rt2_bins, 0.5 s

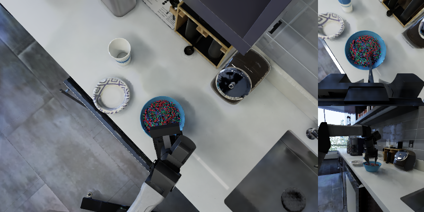R 414 -176 267, 52 7 -85, 33 -94 12, 48. Camera 386 -134 1178, 19 4 -98, 19 -98 0

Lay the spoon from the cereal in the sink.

0 130 127 118 130 133 124 235
